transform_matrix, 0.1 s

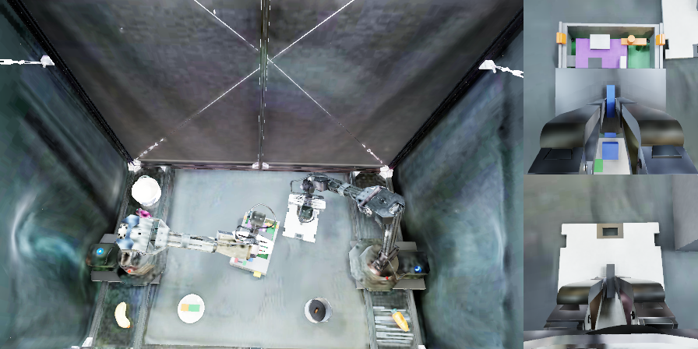R 182 -184 25, -47 9 -88, 21 98 -1, 10. L 67 15 118, 43 -12 -90, -25 -97 1, 7. Camera -227 6 1251, 45 -1 -89, 2 -100 2
right matrix: -0.856 0.213 -0.471 0.182 0.191 0.977 0.094 -0.184 0.481 -0.009 -0.877 0.025; gripper: 0.010
left matrix: 0.869 -0.249 0.427 0.067 -0.217 -0.968 -0.122 0.015 0.444 0.014 -0.896 0.118; gripper: 0.007

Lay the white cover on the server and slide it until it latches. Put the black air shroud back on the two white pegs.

right matrix: -0.856 0.212 -0.471 0.182 0.190 0.977 0.095 -0.184 0.480 -0.008 -0.877 0.025; gripper: 0.000
left matrix: 0.866 -0.256 0.429 0.065 -0.215 -0.966 -0.142 0.014 0.450 0.031 -0.892 0.117; gripper: 0.000
